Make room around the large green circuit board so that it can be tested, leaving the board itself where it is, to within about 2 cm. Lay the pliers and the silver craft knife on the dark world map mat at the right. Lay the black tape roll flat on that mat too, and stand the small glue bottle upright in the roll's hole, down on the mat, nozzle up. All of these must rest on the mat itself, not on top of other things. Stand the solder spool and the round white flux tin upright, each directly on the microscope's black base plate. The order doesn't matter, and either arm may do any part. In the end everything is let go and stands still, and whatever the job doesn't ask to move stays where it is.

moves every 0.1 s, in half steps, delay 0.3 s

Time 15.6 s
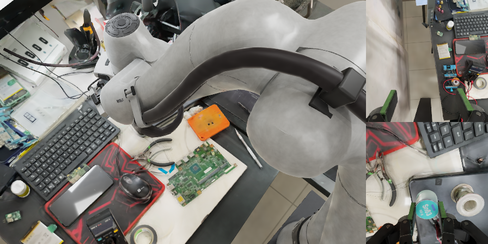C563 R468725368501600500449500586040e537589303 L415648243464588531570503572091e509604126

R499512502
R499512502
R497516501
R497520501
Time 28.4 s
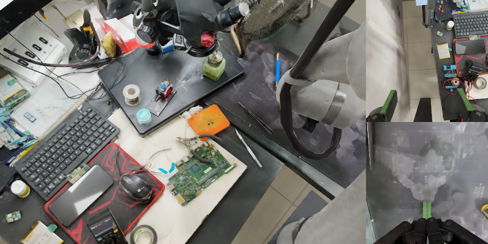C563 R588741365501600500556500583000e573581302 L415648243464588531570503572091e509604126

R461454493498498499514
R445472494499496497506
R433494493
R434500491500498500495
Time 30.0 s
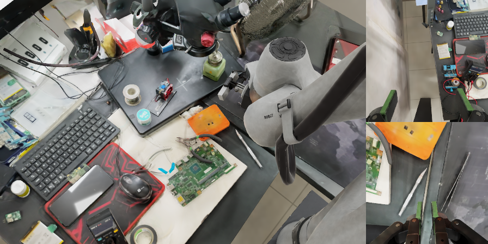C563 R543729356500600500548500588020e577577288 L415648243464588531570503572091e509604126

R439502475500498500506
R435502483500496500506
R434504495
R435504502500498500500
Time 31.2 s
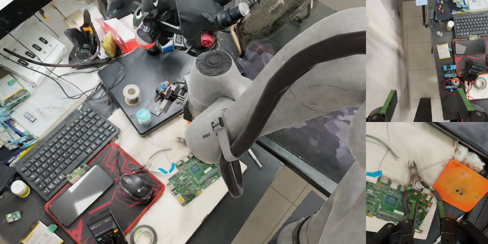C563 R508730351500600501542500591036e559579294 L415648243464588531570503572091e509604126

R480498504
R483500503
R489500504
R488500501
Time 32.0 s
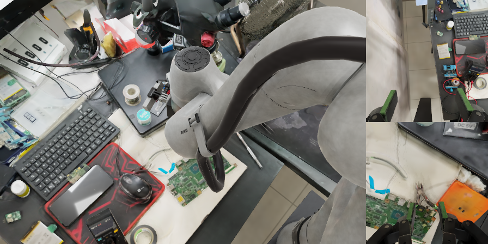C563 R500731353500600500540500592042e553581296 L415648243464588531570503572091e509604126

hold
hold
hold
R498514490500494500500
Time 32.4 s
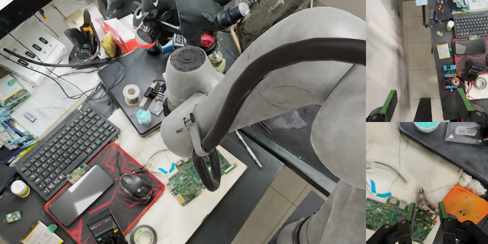C563 R498732353500600500540500591042e551582296 L415648243464588531570503572091e509604126

R497530483500490500500
R497538488500494500500
R498536499
R498522504
R499516502
R500508500502500501460
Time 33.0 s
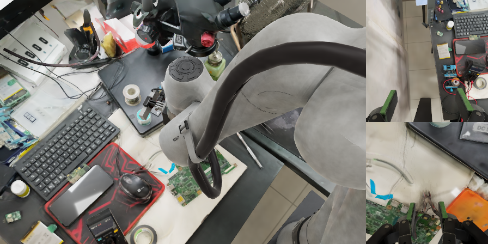C563 R498738351501600499537500593042e547583298 L415648243464588531570503572091e509604126

R499502502502500501460
R500502500500500500461
R500502500500500500470
R500502500500500500480
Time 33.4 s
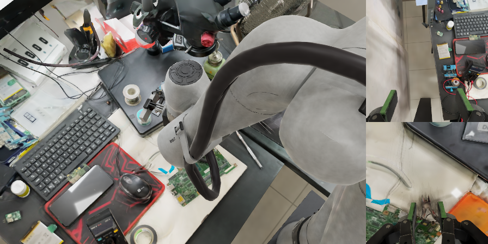C563 R498740351500600500537500593030e545584299 L415648243464588531570503572091e509604126

R499500502500500500485
R499500502500500500485
R500500500500500500485
R502492501
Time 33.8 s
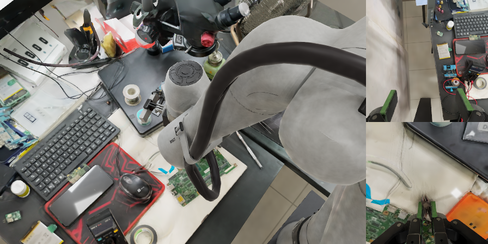C563 R498740351500600500537500593016e545584299 L415648243464588531570503572091e509604126

R502482501
R502464501
R503452499
R502446496
R503446495
R504468495
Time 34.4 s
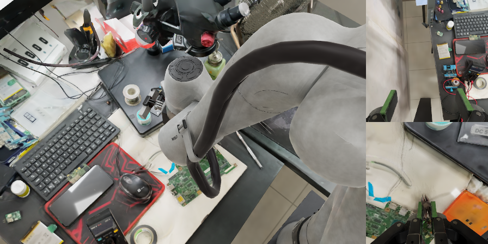C563 R498734352500600500537500593016e549582297 L415648243464588531570503572091e509604126

R505488498
R503504499
hold
hold
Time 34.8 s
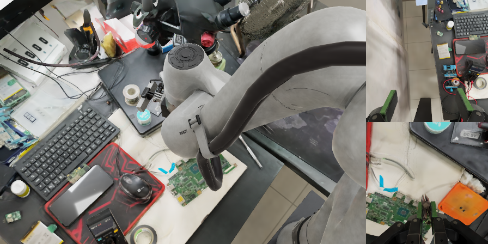C563 R498727351500600500537500593016e556580294 L415648243464588531570503572091e509604126

hold
hold
hold
R524500496500504500490
R546502491500508500490
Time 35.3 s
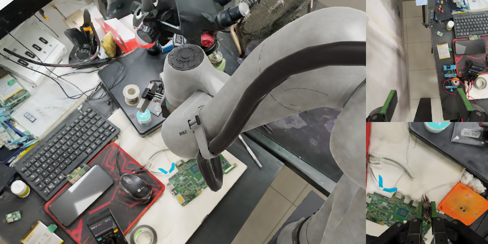C563 R498728351500600500537500593016e556580294 L415648243464588531570503572091e509604126

R565502489502510501490
R567502490502512501490
R569502490500512500490
R568502492499514502490
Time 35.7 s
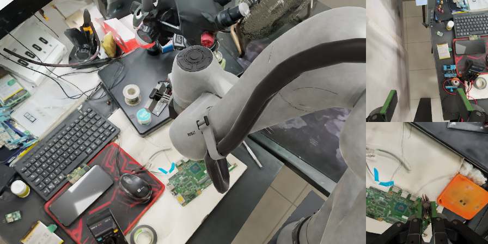C563 R506728350501600500541500591016e560579293 L415648243464588531570503572091e509604126

R566502496501514503490
R567502498502512501490
R567502507503510499490
R566500516500508500490
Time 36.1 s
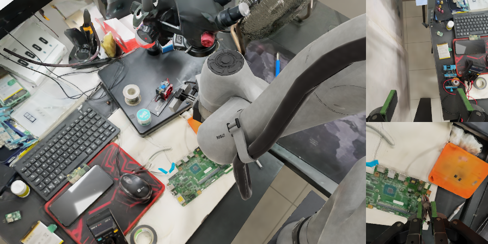C563 R520729348500600499550501586016e568578290 L415648243464588531570503572091e509604126

R564502524500510500490
R562500527500510500490
R560500528502510501490
R560500528502512501490
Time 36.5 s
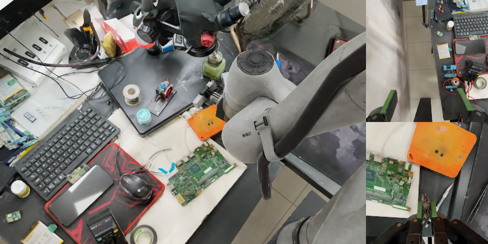C563 R534730351500600499557501582016e574577288 L415648243464588531570503572091e509604126

R561500529500512500490
R561498531500510500490
R562500532500510500490
R563502530500510500490
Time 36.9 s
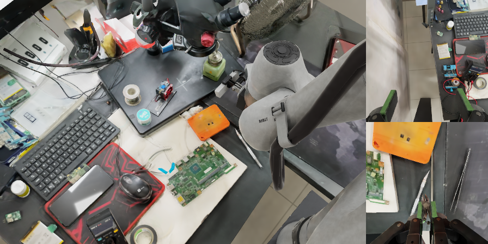C563 R546730357500600500564500577016e577577288 L415648243464588531570503572091e509604126

R564504528500510500490
R561504529500510500490
R561508525500512500490
R561510525500512500490
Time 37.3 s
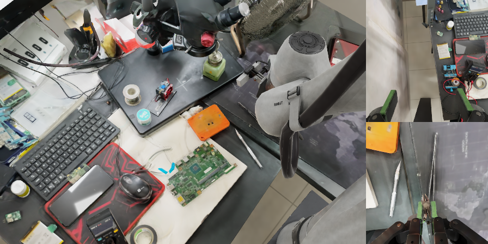C563 R559730363500600500570500571016e578578290 L415648243464588531570503572091e509604126

R564512524500512500490
R563512521500512500490
R538508513
R531510510500504500490
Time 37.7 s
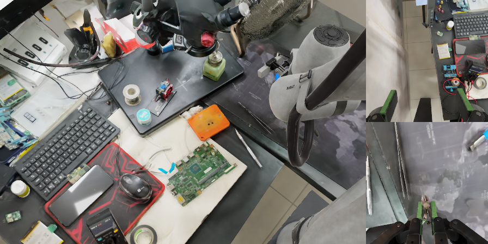C563 R572731367500600500577500564016e578578293 L415648243464588531570503572091e509604126

R532512511500506500490
R542514513501508498490
R522518510
R507520503
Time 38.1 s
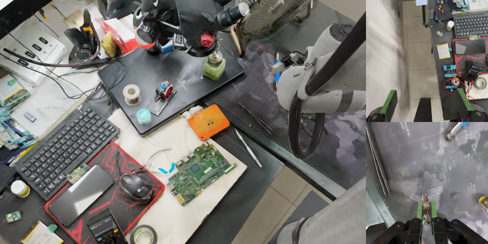C563 R580733370500600499580501560016e575579298 L415648243464588531570503572091e509604126

R503524504
R505518504
R503512504
R504512502
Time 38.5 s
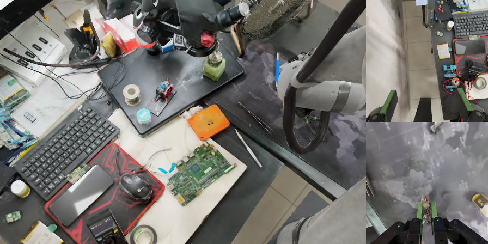C563 R584737371501600500581500558016e571580303 L415648243464588531570503572091e509604126

R502514501
R501518503
R501512503
R501504503
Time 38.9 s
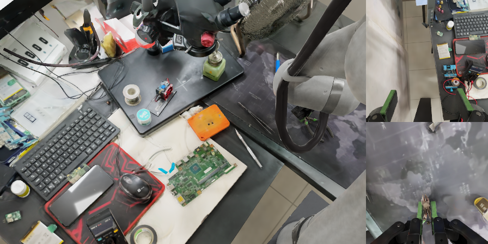C563 R584740371500600500581500558016e568582307 L415648243464588531570503572091e509604126

hold
hold
hold
R502500501500500500537
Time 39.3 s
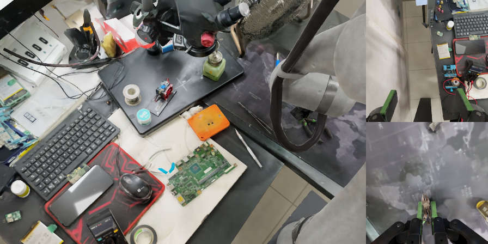C563 R584741371500600500581500558016e567583309 L415648243464588531570503572091e509604126

R502500501500500500537
R500500500500500500536
R500500500500500500528
R500498500500500500519
R500498500500500500510
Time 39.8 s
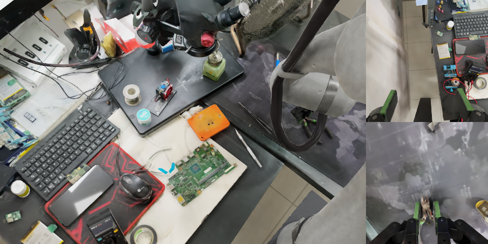C563 R584741371500600500581500558033e567583309 L415648243464588531570503572091e509604126

R500476500
R498452499
R478446485
R464458472499504502500
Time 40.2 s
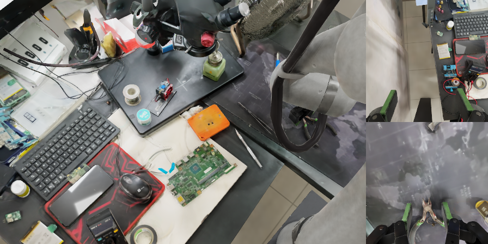C563 R584740372501600500581499558053e570582305 L415648243464588531570503572091e509604126

R447486468500506500492
R441500470500504500492
R435508474498504499494
R434506480500506500500
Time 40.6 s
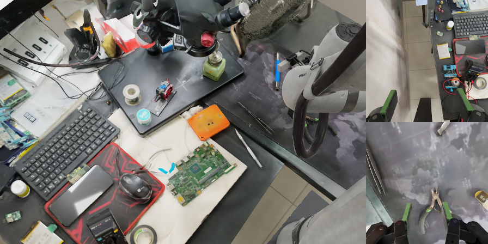C563 R578731368500600500582500557050e578578295 L415648243464588531570503572091e509604126

R434504480500504500494
R437506475500504500494
R439506471500506500489
R439504469502504501494
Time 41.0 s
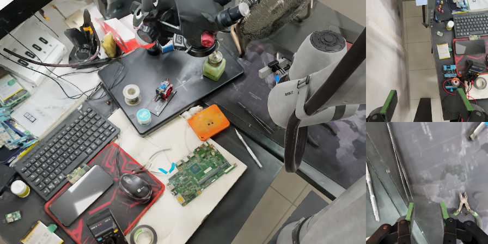C563 R564733363500600500584500554043e577578293 L415648243464588531570503572091e509604126

R448504464502504501495
R458502467
R468502474500504500500
R474500479500504500494
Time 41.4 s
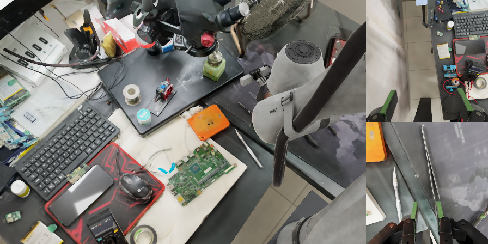C563 R552734356500600500586500551032e575578292 L415648243464588531570503572091e509604126

R478502481500502500494
R484500483
R486500487
R489500490
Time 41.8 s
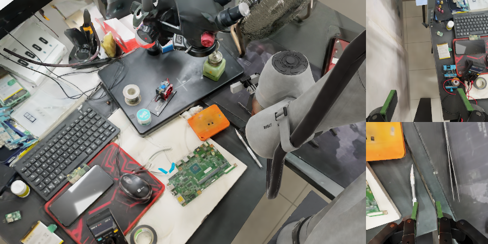C563 R547734352500600500587500549026e575578290 L415648243464588531570503572091e509604126

R489500490
R487500490500502500500
R488500488
R489500490
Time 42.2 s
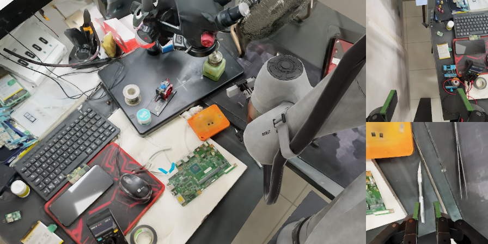C563 R545734350500600500587500549026e575577290 L415648243464588531570503572091e509604126

R495500496
hold
hold
hold
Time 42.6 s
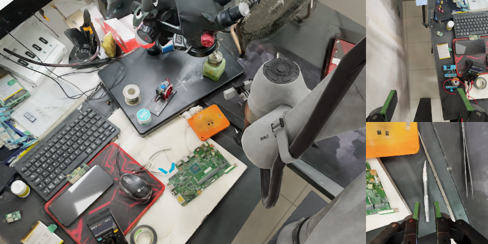C563 R543735348500600500587500549026e573578290 L415648243464588531570503572091e509604126

R499518497495500497500
R499536497489500495500
R499546502489500495500
R497538507495500496500
R500524500
R500516500
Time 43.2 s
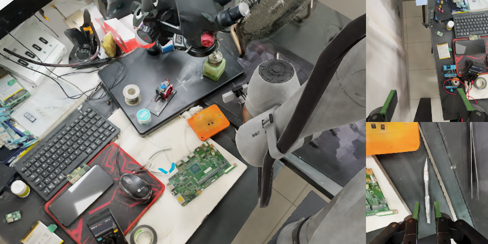C563 R543740348503600494587500549026e568579295 L415648243464588531570503572091e509604126

R499508502499500502474
R499506502500500500474
R500502500500498500477
R502502501500498500486
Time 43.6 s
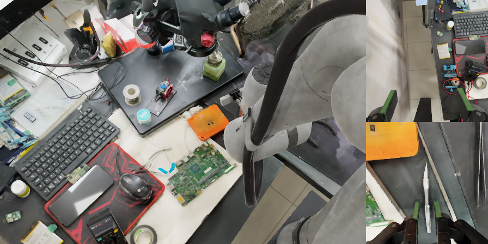C563 R543744348504600494587500548023e561580300 L415648243464588531570503572091e509604126

R502502501500500500493
R502502501500500500493
R500494500500500500493
R500484500
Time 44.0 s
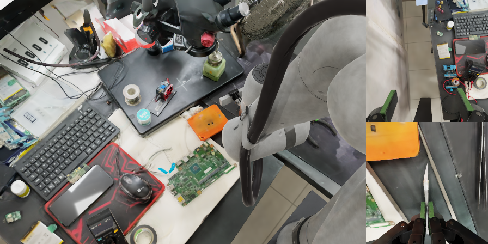C563 R543744348503600494587500549007e560580300 L415648243464588531570503572091e509604126

R500464500
R499450497
R502444496
R504444497
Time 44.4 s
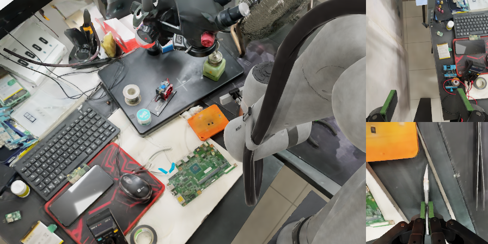C563 R543741348503600494587500549007e565579297 L415648243464588531570503572091e509604126

R504466497
R501488498
R501504498
hold
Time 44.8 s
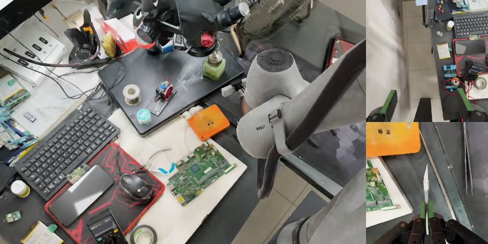C563 R543731348503600494587500549007e576577288 L415648243464588531570503572091e509604126

hold
hold
hold
hold
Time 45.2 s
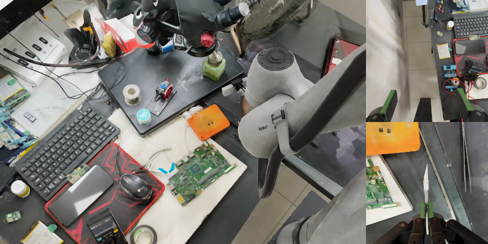C563 R543731348503600494587500549007e577577288 L415648243464588531570503572091e509604126

R512502517500498500493
R526502534500496500493
R540506552500494500493
R541508555498492499493
R541508555500492500493
R541506555500494500493
R541506555500494500493
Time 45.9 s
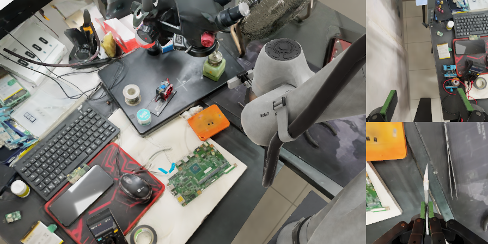C563 R550732356503600494585500552007e575578291 L415648243464588531570503572091e509604126

R541508555500494500493
R524506533
R520508527500496500493
R521508525500494500493
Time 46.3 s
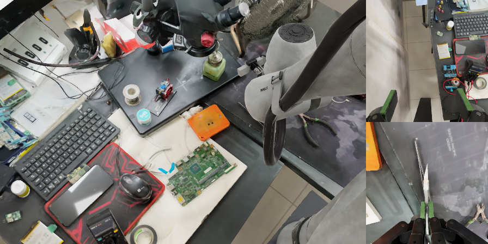C563 R558733368504600494583500556007e571579297 L415648243464588531570503572091e509604126

R528510533
R517518521
R505522509
R505524504
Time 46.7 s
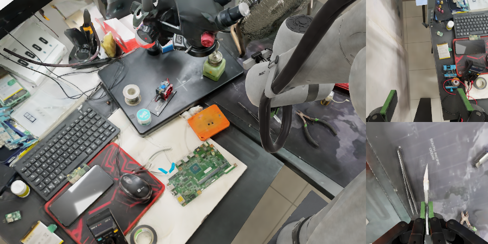C563 R562734373504600494582500558007e566580302 L415648243464588531570503572091e509604126

R506520507
R506512505
R503512504
R504516502
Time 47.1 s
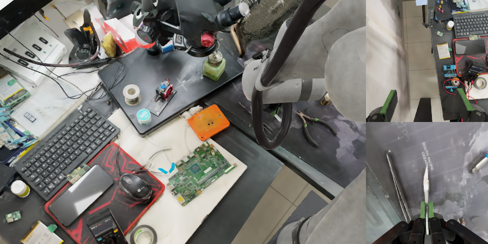C563 R562738374504600494582500558007e562582306 L415648243464588531570503572091e509604126

R504518502
R503514504
R503506504
R504502502
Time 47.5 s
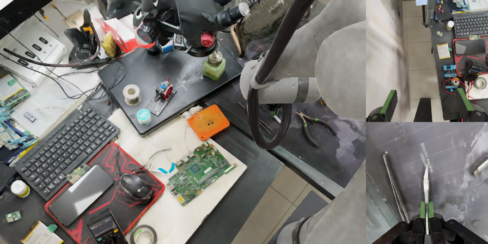C563 R563740374504600494582501558007e560583308 L415648243464588531570503572091e509604126

R504502500
hold
hold
hold
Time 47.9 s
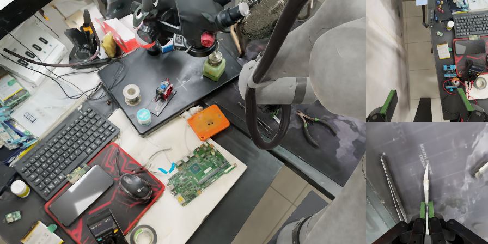C563 R563741375504600494581500558007e559584309 L415648243464588531570503572091e509604126

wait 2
R502500501501498498517
R502500501501498498517
R502500501500500500517
R500496500500502500508
R497474501
R496450498
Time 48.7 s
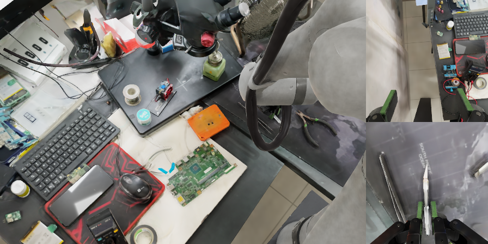C563 R563741375504600495581500558024e560583309 L415648243464588531570503572091e509604126

R479448479499492502500
R468466460498486504500
R453492449501484503507
R452498453503484504507
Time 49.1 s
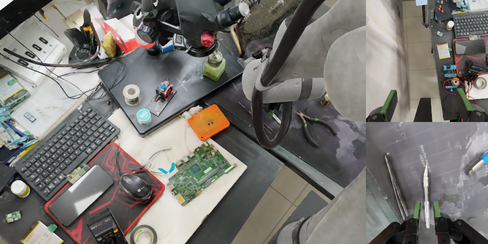C563 R562733374504600495580500560024e564581304 L415648243464588531570503572091e509604126

R448498456503484504513
R445496456502484505508
R440496463502484505506
R440498463503484504500
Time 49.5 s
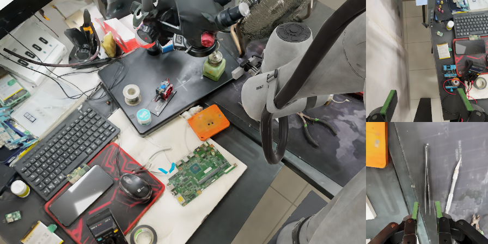C563 R551733364502600496572502570031e570579296 L415648243464588531570503572091e509604126

R438500466503484504506
R438498466501484503506
R439498465500484504510
R439496465502482505506
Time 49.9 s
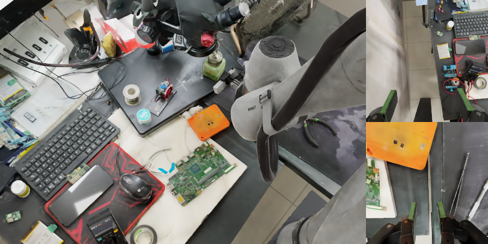C563 R539732356500600497562502579039e571578293 L415648243464588531570503572091e509604126

R440498463502482505500
R444498460502484505500
R444498458500484504506
R445498456502484505506
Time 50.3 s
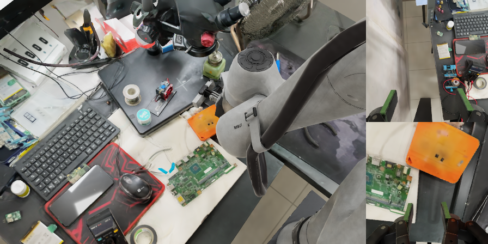C563 R527732349498600498551503586049e569578292 L415648243464588531570503572091e509604126

R446498455502484505500
R448498451502482505500
R453498449500482504506
R453496449500484504506
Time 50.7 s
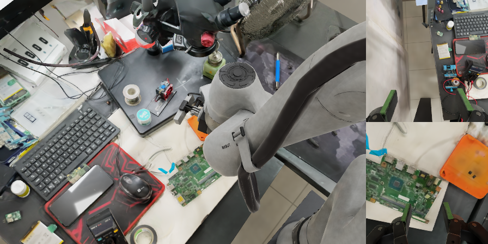C563 R515732340495600499539503592055e567578290 L415648243464588531570503572091e509604126

R457498446500484504510
R458498445502484505506
R461498442502484505505
R462496440502482505500
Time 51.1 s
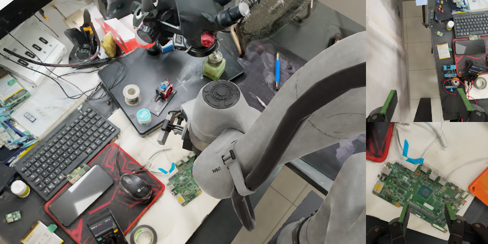C563 R505732330493600498527504596062e566577288 L415648243464588531570503572091e509604126

R464496441500482504506
R464498441500484504506
R464498441500484504511
R462500440502484505506
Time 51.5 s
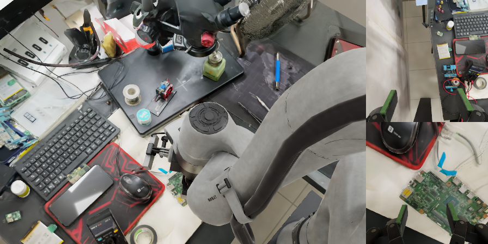C563 R497731317490599498513503599068e564577286 L415648243464588531570503572091e509604126

R462500444503484504500
R459500445503484504500
R456500448501486503505
R453500449501488503505
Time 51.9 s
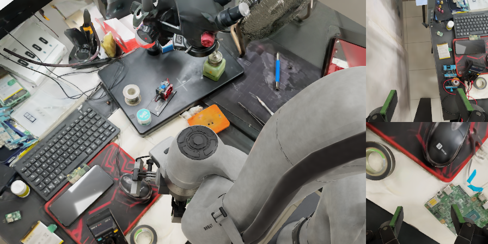C563 R490731305487599498500502600079e562578284 L415648243464588531570503572091e509604126

R472502471499492502505
R474500475501492503500
R474498475501488503500
R467498467501488503500
